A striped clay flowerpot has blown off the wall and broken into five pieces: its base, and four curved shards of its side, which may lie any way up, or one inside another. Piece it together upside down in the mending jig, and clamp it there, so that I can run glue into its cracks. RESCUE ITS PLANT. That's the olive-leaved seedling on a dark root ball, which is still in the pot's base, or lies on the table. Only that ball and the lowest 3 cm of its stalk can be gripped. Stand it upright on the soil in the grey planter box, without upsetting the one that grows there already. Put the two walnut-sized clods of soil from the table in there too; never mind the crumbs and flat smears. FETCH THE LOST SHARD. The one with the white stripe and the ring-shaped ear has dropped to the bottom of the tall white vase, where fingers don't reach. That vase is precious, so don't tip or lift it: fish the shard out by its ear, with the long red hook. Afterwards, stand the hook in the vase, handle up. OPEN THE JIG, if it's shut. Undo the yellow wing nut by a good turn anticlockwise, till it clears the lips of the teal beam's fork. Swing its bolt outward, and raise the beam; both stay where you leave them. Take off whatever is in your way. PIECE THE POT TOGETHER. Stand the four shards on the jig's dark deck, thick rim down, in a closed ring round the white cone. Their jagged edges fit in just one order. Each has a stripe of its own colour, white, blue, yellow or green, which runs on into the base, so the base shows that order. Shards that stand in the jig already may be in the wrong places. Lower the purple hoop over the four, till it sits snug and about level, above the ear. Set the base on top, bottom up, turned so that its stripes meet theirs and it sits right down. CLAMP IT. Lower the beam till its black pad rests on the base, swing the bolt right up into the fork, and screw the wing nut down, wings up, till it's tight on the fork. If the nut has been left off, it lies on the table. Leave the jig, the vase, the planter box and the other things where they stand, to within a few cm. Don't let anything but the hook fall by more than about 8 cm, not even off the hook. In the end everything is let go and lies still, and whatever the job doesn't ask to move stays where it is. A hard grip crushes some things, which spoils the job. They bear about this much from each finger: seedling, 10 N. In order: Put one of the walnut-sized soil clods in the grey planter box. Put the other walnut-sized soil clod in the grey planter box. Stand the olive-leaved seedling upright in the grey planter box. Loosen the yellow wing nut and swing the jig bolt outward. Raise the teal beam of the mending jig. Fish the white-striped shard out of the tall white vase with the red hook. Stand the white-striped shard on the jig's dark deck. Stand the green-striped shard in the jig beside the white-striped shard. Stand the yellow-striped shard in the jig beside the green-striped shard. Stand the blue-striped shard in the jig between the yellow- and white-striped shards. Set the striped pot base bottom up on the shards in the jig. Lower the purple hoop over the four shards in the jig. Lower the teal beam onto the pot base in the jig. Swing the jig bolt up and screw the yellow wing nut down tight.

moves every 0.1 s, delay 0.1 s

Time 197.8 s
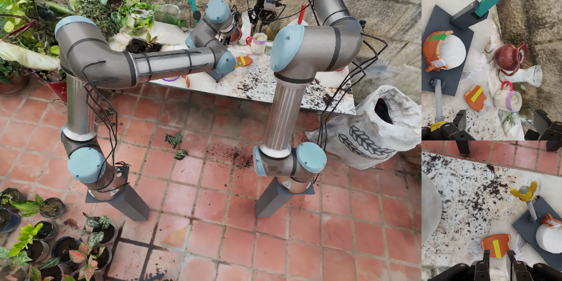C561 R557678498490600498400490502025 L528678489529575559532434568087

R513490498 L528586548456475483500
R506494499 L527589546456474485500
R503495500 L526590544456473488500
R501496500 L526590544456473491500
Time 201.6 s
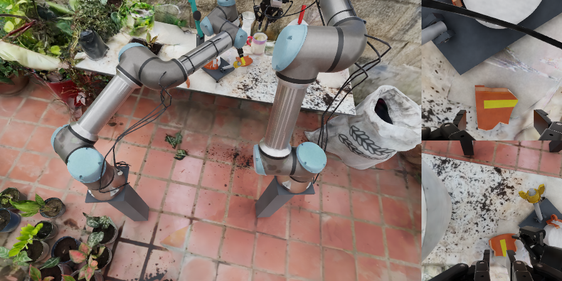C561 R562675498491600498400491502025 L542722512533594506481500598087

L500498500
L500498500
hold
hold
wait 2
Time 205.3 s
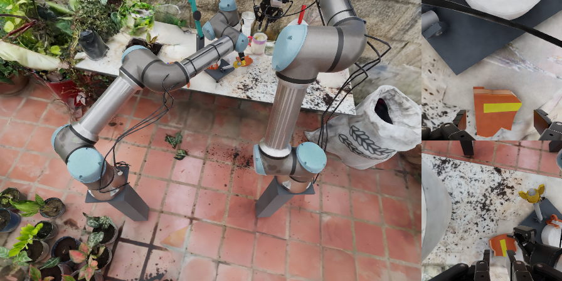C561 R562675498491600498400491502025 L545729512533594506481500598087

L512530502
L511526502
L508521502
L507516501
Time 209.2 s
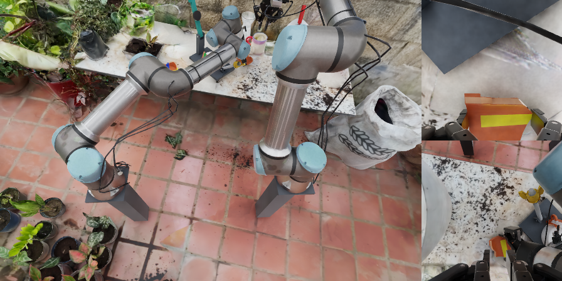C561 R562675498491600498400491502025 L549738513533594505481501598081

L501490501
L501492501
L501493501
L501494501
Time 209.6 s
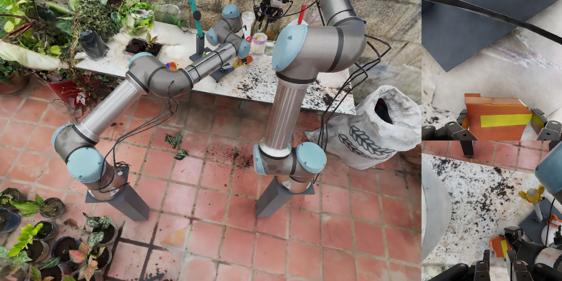C561 R562675498491600498400491502025 L549737513533594505481501598081

L501495500
L501495500
L500497500
hold
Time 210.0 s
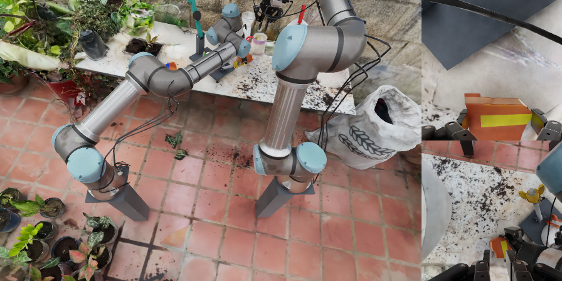C561 R562675498491600498400491502025 L549735513534594506481501598081

hold
L500502499
L500502500
hold
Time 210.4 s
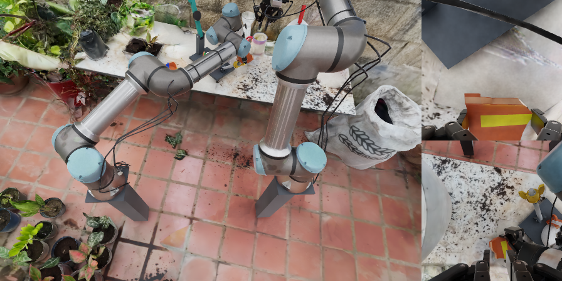C561 R562675498491600498400491502025 L549735513534594506481501598081

hold
hold
L500502500
L500503500
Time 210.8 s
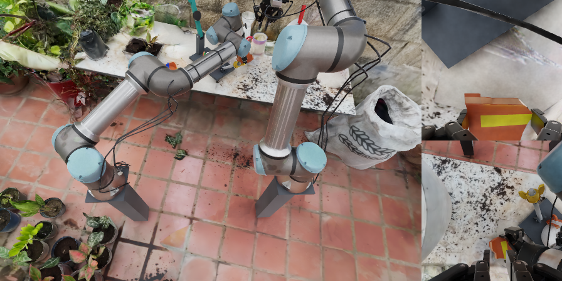C561 R562675498491600498400491502025 L549734513534594506481501598081

L500502500
hold
hold
hold
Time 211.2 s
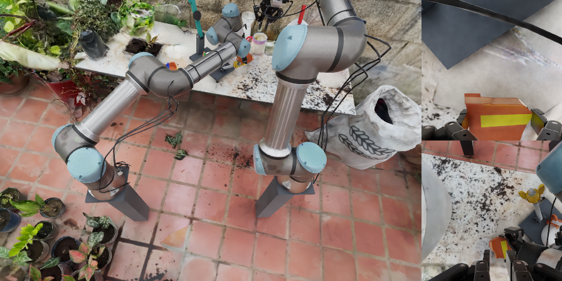C561 R562675498491600498400491502025 L549735513534594506481501598081

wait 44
R496496498497519503500 L494482493509510497490
R492493496494539506500 L488463486517519494490
R488489494490557509500 L481442478527530492490
R486487493486568510500 L477427470534537490490
R484485492483574511500 L473418466539541491490
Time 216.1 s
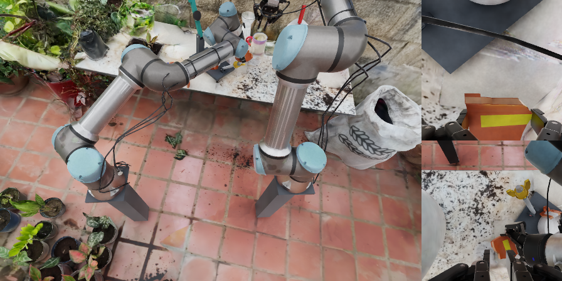C561 R560674497486599496405488528025 L547728511539591512494490599081

R483484491480577511500 L471414464543542492490
R483483491477578510500 L470411463546542494490
R483483491475578509500 L469410463548541496490
R483483492472577509500 L469410463550539498490
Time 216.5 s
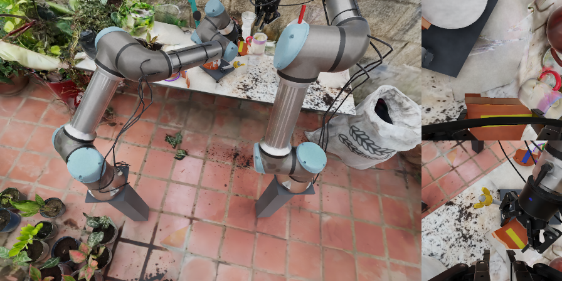C561 R556671495474596493441490580025 L541707504552582526525457587081

R483483492470576508500 L469409463552537499490
R483483492467575508500 L474424468545529500490
R483483492465574507500 L479438474537523501490
R483483491463573506500 L486459482525515501490
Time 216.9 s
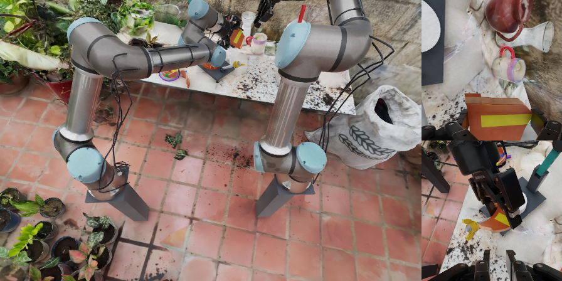C561 R552667493462592490501511599025 L534686496563567539546427551081

R483483491461572506500 L491475489515509501490
R483483491458571505500 L495487493508505501490
R483483492456569505500 L498494496504502500490
R485486493462558504500 L499497498
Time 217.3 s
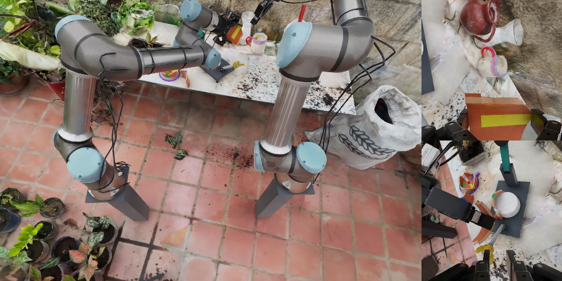C561 R548663490451586488554541573025 L532679492566561543551421534081

R488488495468546504500 L500499498
R492491497478531502500
R495494498487519502500
R498496499493510501500
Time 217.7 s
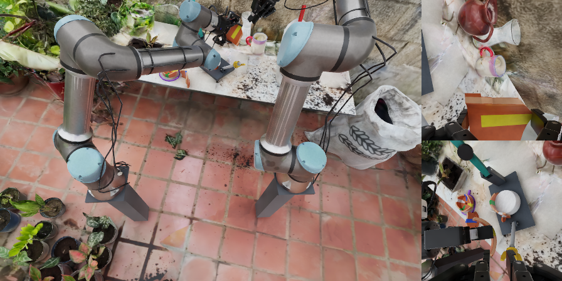C561 R545660489443581486575558532025 L532678492567560544551420533081

R499498499497505500500
hold
hold
hold
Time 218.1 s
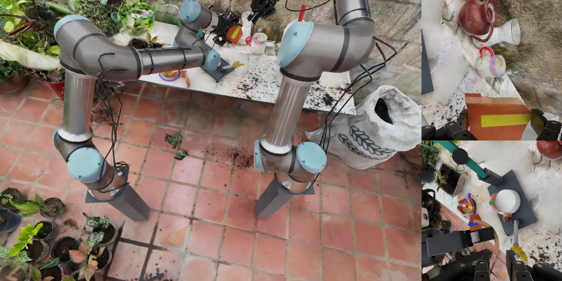C561 R545660489442580486577559524025 L532678492567560544551420533081

hold
hold
hold
hold
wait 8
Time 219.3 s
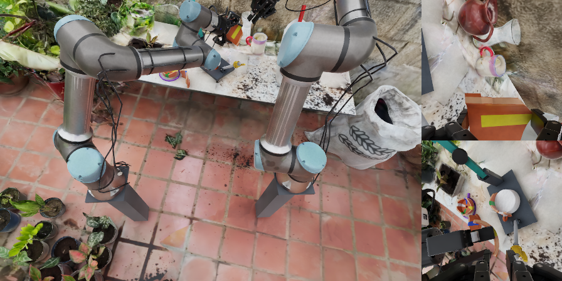C561 R545660488442581487577559524025 L532678492567560544551420533081

R494509498500501501500
R488519495
R483527493501502502500
R480531491502502502500
R480530492
R481528493
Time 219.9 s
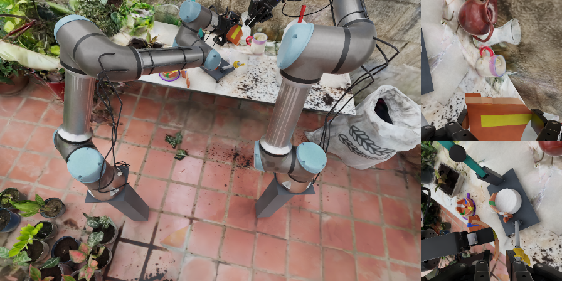C561 R541665487441580488576560524025 L532678492567560544551420533081

R482525494
R482524495
R485519497
R488515497
